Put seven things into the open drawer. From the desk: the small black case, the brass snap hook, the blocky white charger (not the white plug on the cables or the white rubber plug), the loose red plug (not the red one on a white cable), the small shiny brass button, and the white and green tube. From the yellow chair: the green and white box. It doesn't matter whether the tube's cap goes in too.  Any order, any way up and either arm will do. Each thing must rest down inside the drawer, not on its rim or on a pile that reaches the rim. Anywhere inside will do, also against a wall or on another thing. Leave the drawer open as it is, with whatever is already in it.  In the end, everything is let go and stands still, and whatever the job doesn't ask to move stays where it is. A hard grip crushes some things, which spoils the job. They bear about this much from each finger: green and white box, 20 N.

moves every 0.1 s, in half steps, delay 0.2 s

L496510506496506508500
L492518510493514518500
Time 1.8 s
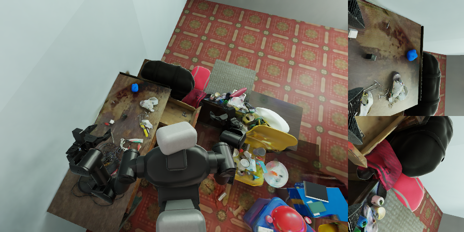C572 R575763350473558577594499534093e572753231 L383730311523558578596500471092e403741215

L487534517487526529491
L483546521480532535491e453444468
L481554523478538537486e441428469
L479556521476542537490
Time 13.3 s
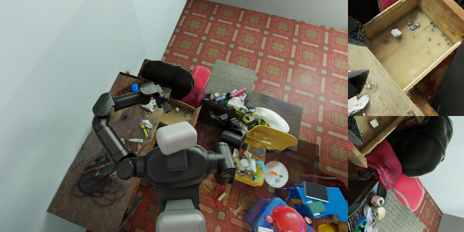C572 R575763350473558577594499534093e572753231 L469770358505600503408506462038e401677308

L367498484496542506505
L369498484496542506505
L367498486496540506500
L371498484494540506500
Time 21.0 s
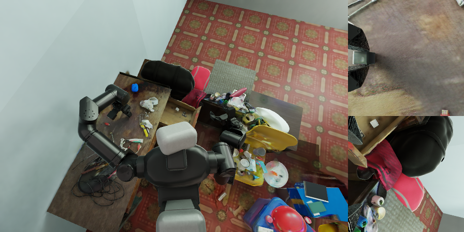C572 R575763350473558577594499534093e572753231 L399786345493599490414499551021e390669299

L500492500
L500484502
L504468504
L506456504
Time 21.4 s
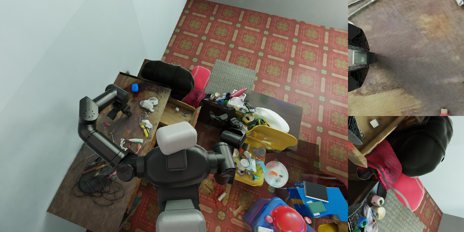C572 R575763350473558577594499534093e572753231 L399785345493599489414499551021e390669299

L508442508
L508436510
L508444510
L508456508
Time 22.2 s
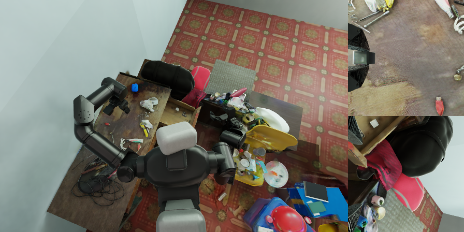C572 R575763350473558577594499534093e572753231 L401769347493599490414499551021e391661297

hold
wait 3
L520484501500492500490
L540470504502484502490
L573464517508470504490
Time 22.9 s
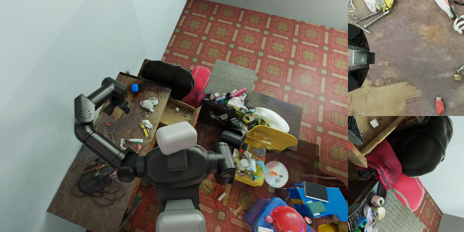C572 R575763350473558577594499534093e572753231 L402768346493599488413500549021e393658298

L601468521508458506490
L617480522508452508490e573448527
L623492520510446510490e579448526
L625498514509444512490e577454522
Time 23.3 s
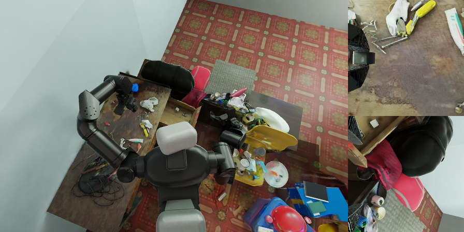C572 R575763350473558577594499534093e572753231 L419763349495599491405498530021e400654301

L622502508506448510490
L622502508506452508490
L622502510508452506490
L628502510510454506490e551506520
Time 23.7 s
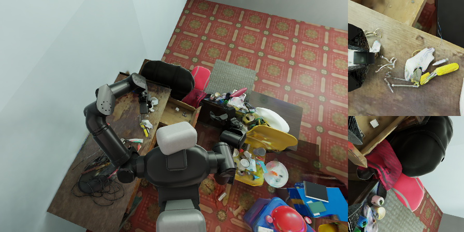C572 R575763350473558577594499534093e572753231 L446762353492600494401492489021e414647305

L630502510510454504490e547522526
L640506505508452498490
L638508506508452502490
L622540512510450502490e580564540
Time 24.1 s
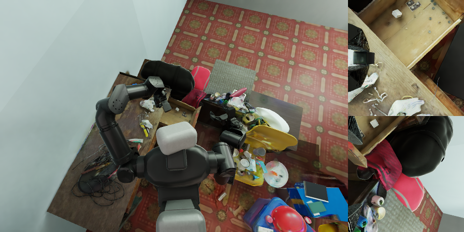C572 R575763350473558577594499534093e572753231 L472763356490599498413490452021e427648310

L609568515512448501490e574596544
L570606501506454498490
L536624502504462498490
L498636502502468500490
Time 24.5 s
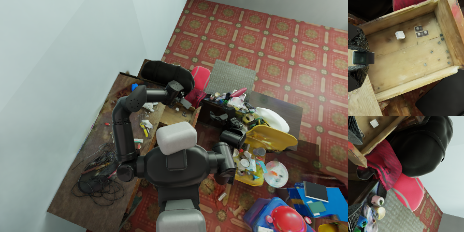C572 R575763350473558577594499534093e572753231 L495775360489599503439495421021e443663317

L488636497502472498490
L482632497502478498490
L482630497500482500490e500626490
L484622499500488500490e501622482
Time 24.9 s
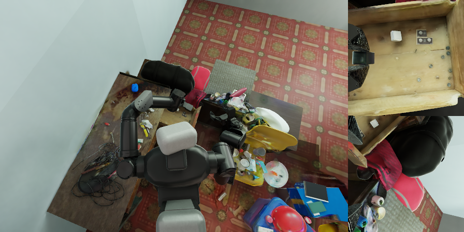C572 R575763350473558577594499534093e572753231 L493801361488599504456498410021e446687320

L486616493498492500490
L488588493
L492564492
L496544498
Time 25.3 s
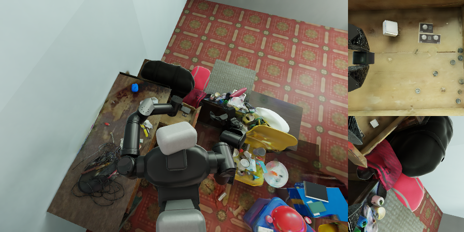C572 R575763350473558577594499534093e572753231 L490823362487599504461499408021e447708317

L496536498
L498522498498500498516
L500510496498500498516
L496502502500498500514
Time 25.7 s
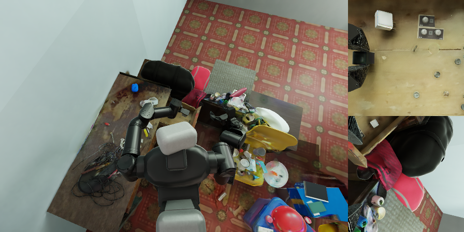C572 R575763350473558577594499534093e572753231 L490830361488599503460498408022e447716313

L496502502500498502507
L496502502
hold
hold
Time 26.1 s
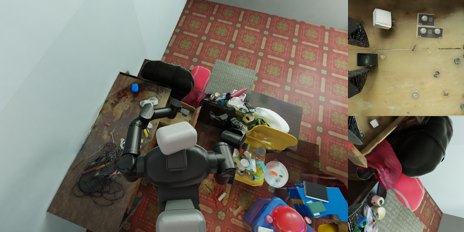C572 R575763350473558577594499534093e572753231 L490830362488599503461498408036e447717313

hold
L502478500
L504456498
L512420501
L514396499
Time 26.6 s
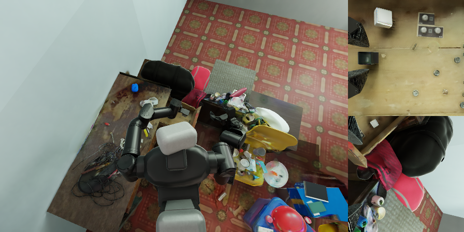C572 R575763350473558577594499534093e572753231 L490826361487599503462498408036e445714314

L520374501e461444520
L520364501e463442516
L522362499500502494500
L518360501
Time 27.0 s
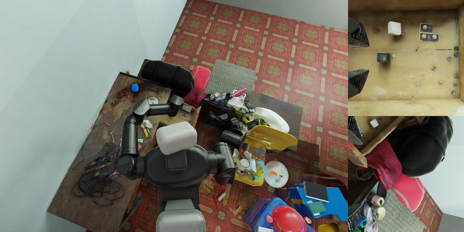C572 R575763350473558577594499534093e572753231 L492806360486599502462497408036e440705318

L480372495
L449384486502500496500
L405426480
L381458476500500496500
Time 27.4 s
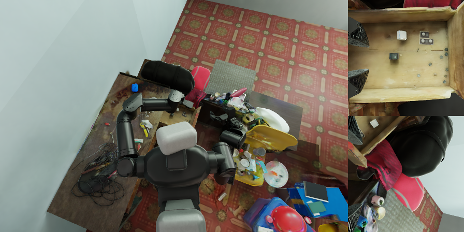C572 R575763350473558577594499534093e572753231 L489778358489599502461498408036e428690319

L365486472
L365494472500500496500
L365498470
L363498470
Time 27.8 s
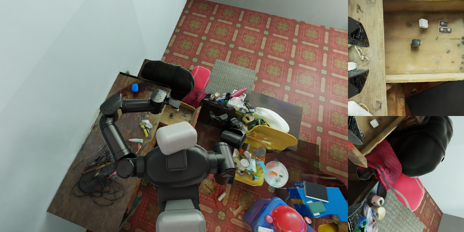C572 R575763350473558577594499534093e572753231 L467773353492600502461498408036e407684312

L365500470500498498500
L365500470
L361500469498498498500
L363498470
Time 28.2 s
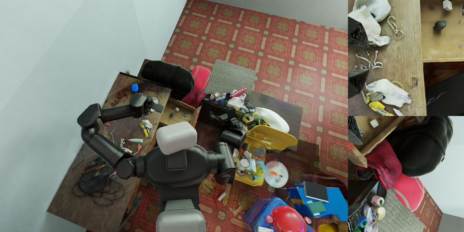C572 R575763350473558577594499534093e572753231 L437773347494600502461499408036e383682292

L361498471498498498500
L361500473500496496500
L359500473500494496500
L361500471
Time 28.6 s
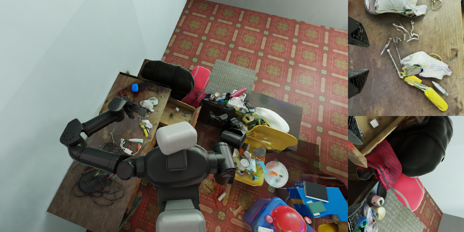C572 R575763350473558577594499534093e572753231 L410773341496600501460499409036e371683270

L359498473
L361500471500496498500
L359498473
L357498473500496498500
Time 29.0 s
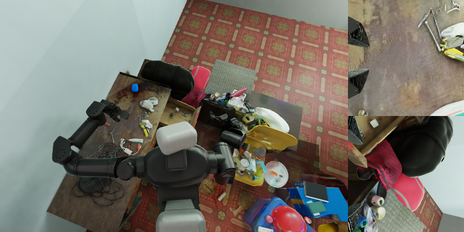C572 R575763350473558577594499534093e572753231 L384773335498600500460499408036e367686254

L371520476
L383542478
L427558481
L465558486
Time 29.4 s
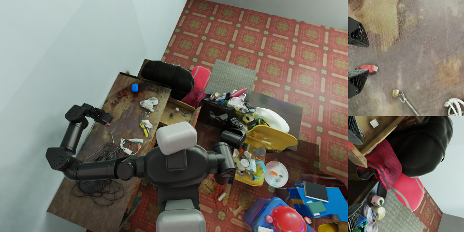C572 R575763350473558577594499534093e572753231 L361775331500600501461501408036e366687249

L492536492
L494514492
L498502498
hold
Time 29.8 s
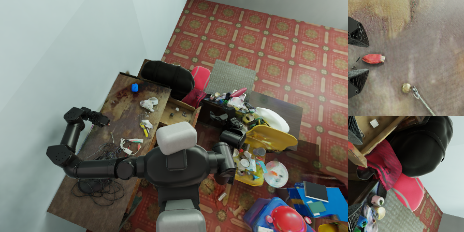C572 R575763350473558577594499534093e572753231 L355784329500600501462500408036e366687253

hold
L498520498498498500500
L498538496498494498500
L498540494498494500500
L498532494
L500516498498500500463
